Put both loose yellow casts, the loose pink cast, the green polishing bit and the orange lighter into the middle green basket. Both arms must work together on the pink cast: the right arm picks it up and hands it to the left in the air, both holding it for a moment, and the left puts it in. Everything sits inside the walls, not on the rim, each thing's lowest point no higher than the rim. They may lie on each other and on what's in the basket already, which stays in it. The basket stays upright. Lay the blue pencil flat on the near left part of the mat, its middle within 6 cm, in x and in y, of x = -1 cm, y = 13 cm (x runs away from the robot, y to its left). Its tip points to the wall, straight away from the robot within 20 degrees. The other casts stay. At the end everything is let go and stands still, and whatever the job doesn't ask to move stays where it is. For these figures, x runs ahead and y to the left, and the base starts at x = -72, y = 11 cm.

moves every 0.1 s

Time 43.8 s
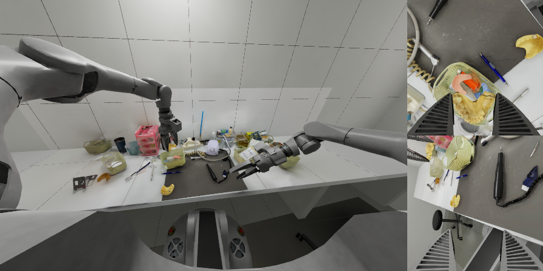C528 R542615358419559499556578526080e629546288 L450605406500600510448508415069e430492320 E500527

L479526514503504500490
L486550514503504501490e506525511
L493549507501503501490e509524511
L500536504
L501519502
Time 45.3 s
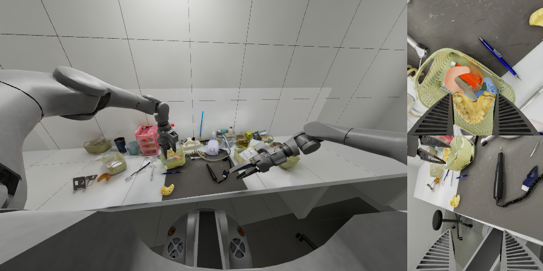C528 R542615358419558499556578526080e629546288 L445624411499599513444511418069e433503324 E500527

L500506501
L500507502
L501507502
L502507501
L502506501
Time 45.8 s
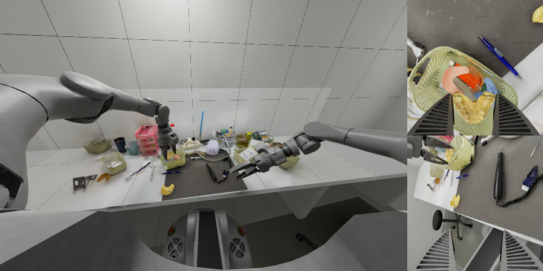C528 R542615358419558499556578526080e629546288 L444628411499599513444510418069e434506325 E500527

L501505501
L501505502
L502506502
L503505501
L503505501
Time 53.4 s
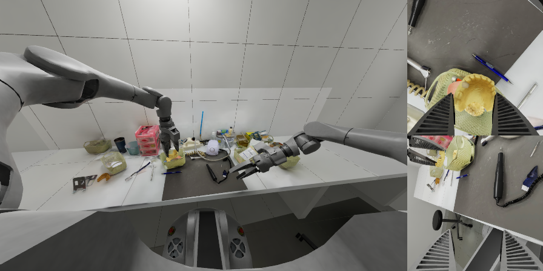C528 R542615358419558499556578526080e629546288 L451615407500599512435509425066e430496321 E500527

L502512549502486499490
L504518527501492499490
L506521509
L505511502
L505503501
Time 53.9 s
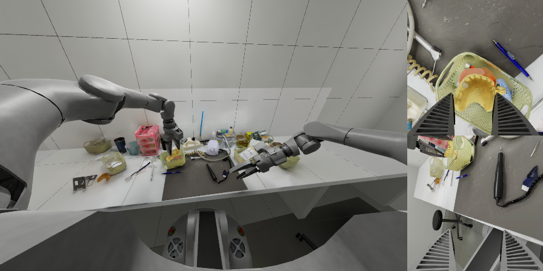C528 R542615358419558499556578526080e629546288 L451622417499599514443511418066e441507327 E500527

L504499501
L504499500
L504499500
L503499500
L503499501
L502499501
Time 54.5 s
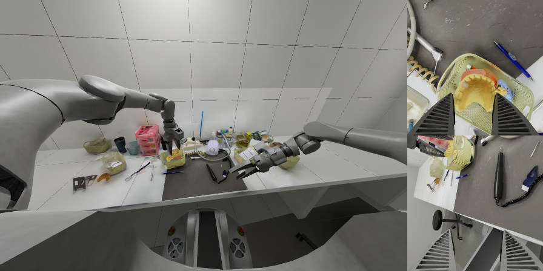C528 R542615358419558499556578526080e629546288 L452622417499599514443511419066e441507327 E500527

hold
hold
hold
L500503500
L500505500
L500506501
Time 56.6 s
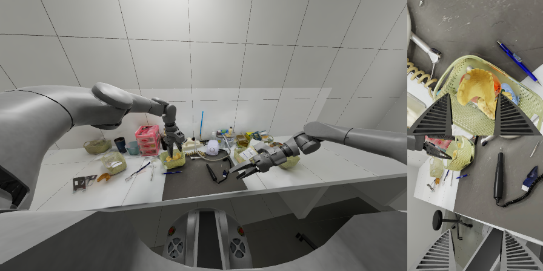C528 R542615358419558499556578526080e629546288 L453628418500599514443511419076e445511328 E500527

hold
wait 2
L499489499
L500478497
L502472496501497499500
L506472495501495499500
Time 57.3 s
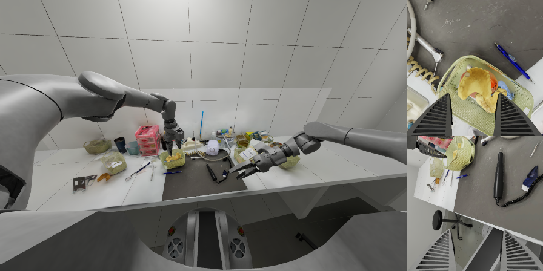C528 R542615358419558499556578526080e629546288 L452622416499599514444511418076e442505327 E500527

L503480479503489499489
L499490462504483499489
L494495450506475498479e455456470
L495495466504482498485
L492497462505480499494
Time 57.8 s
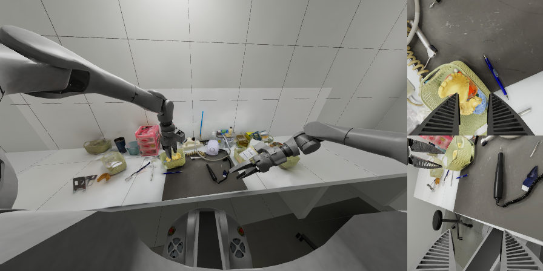C528 R542615358419558499556578526080e629546288 L452618400496598520471518406048e426489317 E500527

L493504458506476498489
L490509455506475498489
L491524473506478497484
L491539487506479497490
L492543494503484498491
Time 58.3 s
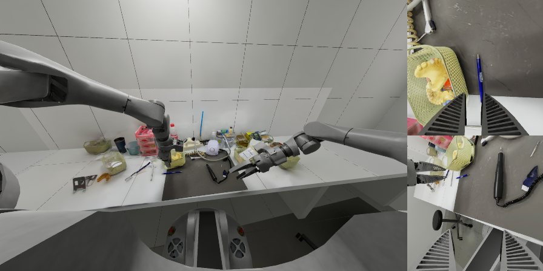C528 R542615358419558499556578526080e629546288 L448627389490595530511531406025e416493313 E500527

L493539496500489499500
L497522499500495499500e497521506
L500509497e497510501
L501503497
L502501499
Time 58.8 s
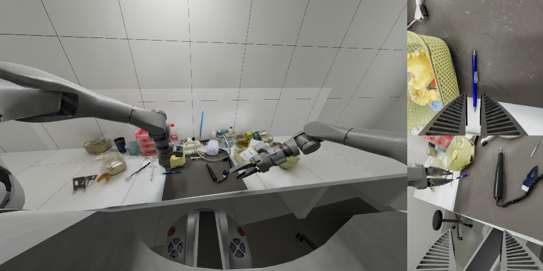C528 R542615358419558499556578526080e629546288 L447635388489595530517531407022e416501316 E500527

hold
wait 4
L501509503
L501518506
L500521507
L500520506
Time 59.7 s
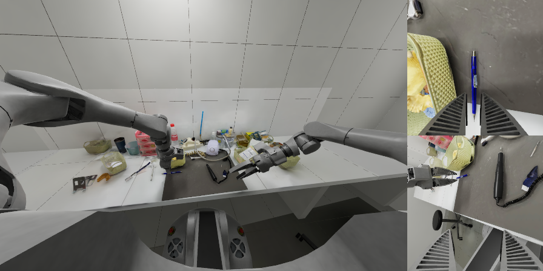C528 R542615358419558499556578526080e629546288 L447640389489595530518531407022e417504318 E500527

L499515505
L499511503
L499507502
L499505502
L499503502
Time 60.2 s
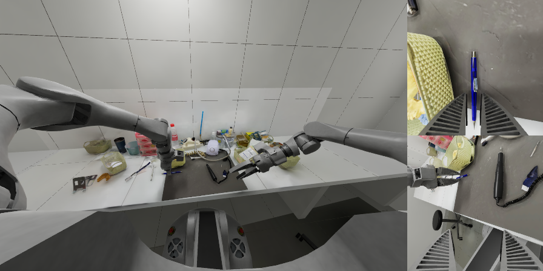C528 R542615358419558499556578526080e629546288 L447645391489595530518531407022e418507319 E500527

L500502501
hold
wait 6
L499501500
hold
L499500500500500500491
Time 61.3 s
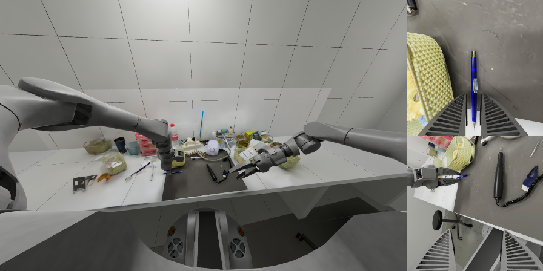C528 R542615358419558499556578526080e629546288 L447646391489595530517531407020e418507319 E500527

L499501500500500500491
L499501500500500500491
L499501500500500500495
hold
hold
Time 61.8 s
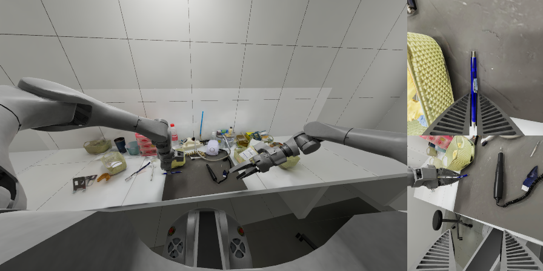C528 R542615358419558499556578526080e629546288 L446646391489595530517531407008e419506319 E500527

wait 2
L502492496498505501500
L504484493497509502500
L514480489494524504500
L521482485491538507500
L526486485491544507500
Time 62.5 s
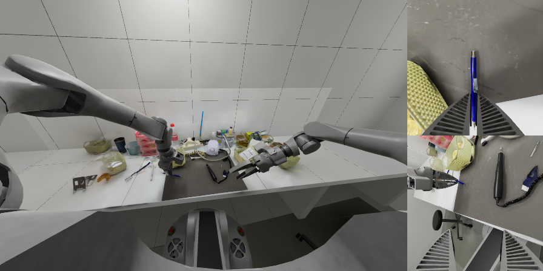C528 R542615358419558499556578526081e629546288 L450642384491597522476520405008e421498318 E500527

L526490487491545506500
L524494484490544504500e508490500
L522495485491544504500e507496501
L521499481491544503500
L522501479491545502500
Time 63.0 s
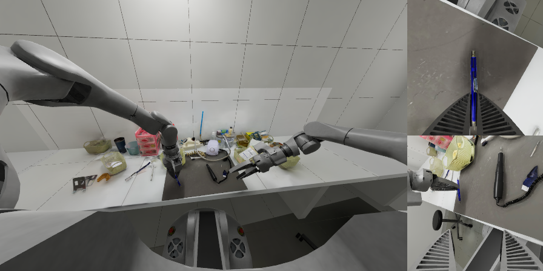C528 R542615358419558499556578526081e629546288 L461640376497599511413503451007e427494319 E500527

L518506483493535501500
L514512486494526500500
L509512493497514500500
L506510497499504500500
L504506500
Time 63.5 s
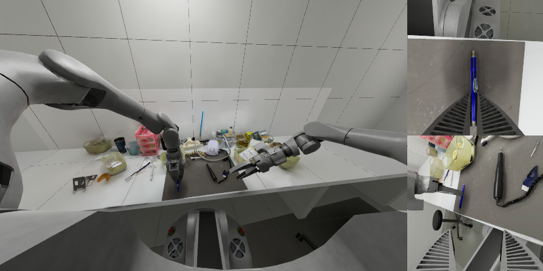C528 R542615358419558499556578526081e629546288 L465645371499600504402500480007e432497322 E500527

L503504502
L503501503
L503499503
L503499502501500500523
L503500502501500500523
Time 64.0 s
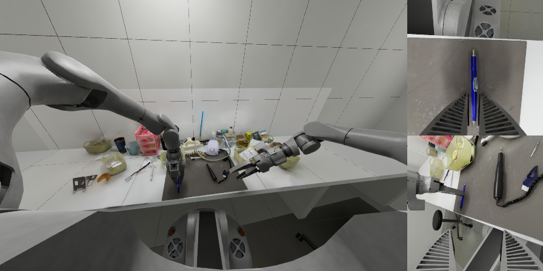C528 R542615358419558499556578526081e629546288 L465646371499600505402500480022e432498323 E500527

L503500502500500499513e497503500
L502499501
hold
hold
hold
hold
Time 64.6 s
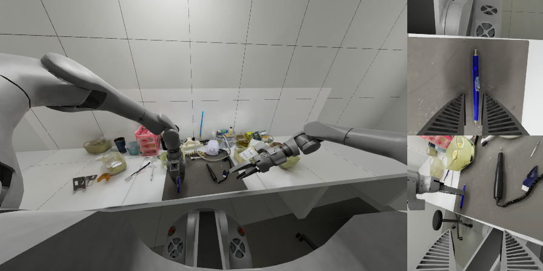C528 R542615358419558499556578526081e629546288 L466646371500600505402500480028e432498322 E500527

hold
L501487499
L501475499
L503456499
L503442499
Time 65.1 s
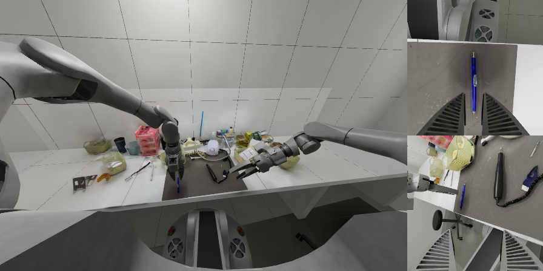C528 R542615358419558499556578526081e629546288 L465634370499600504402500480028e429492319 E500527

L503448501
L502461501
L502480500
L502492501e495499497
L502498499e495502499
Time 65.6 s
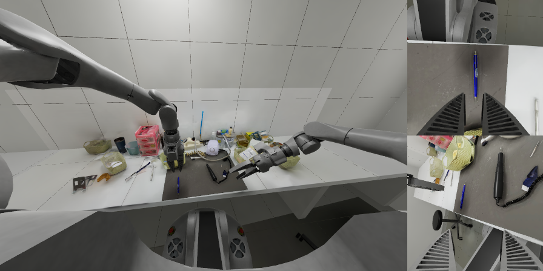C528 R542615358419558499556578526081e629546288 L466621371499600505402500480028e427484315 E500527

L501501498
hold
hold
hold
hold
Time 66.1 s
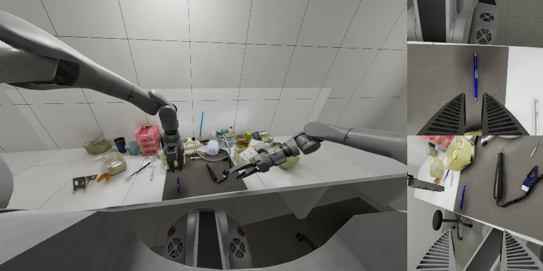C528 R542615358419558499556578526081e629546288 L466621370500600505402500480028e426484315 E500527

hold
hold
hold
hold
hold
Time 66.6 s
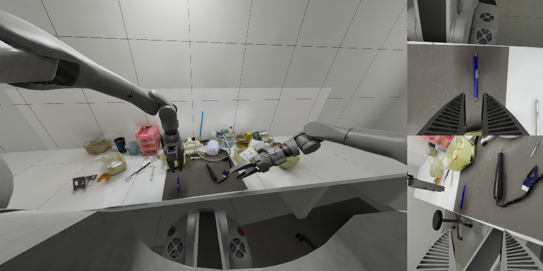C528 R542615358419558499556578526081e629546288 L466621370500600505402501480028e426484315 E500527

hold
hold
hold
hold
hold
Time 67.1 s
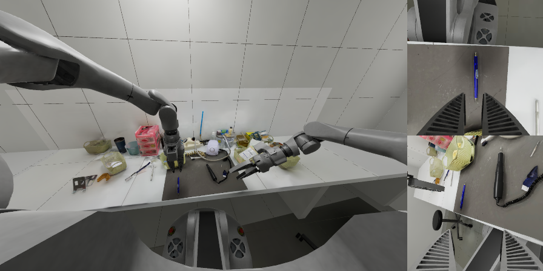C528 R542615358419558499556578526081e629546288 L466621370500600505402501480028e426484315 E500527

done
